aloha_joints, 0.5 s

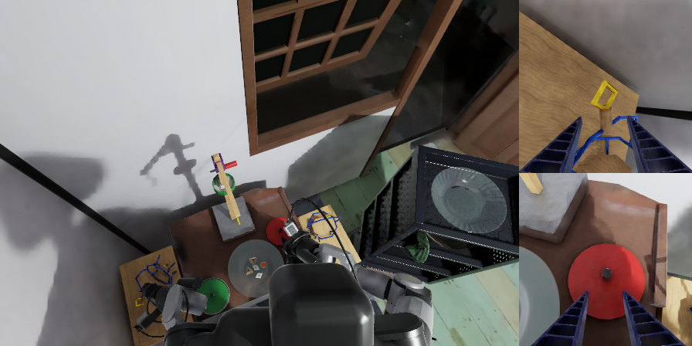R joints -31 -34 62 -86 -4 31 -45, 407 -51 66, 59 41 -69, 58 -82 1, 41. L joints 17 22 -6 -105 -29 77 -71, 188 504 94, 10 74 -67, 54 52 66, 54. Camera 48 59 1342, 46 -1 -89, -4 -100 -1
[0.294, 0.377, -0.106, -1.829, -0.507, 1.348, -1.240, 0.52, -0.541, -0.593, 1.086, -1.500, -0.066, 0.536, -0.789, 0.40]

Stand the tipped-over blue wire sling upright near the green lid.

[0.280, 0.385, -0.093, -1.791, -0.494, 1.327, -1.247, 0.00, -0.518, -0.633, 1.080, -1.574, -0.062, 0.565, -0.785, 0.40]
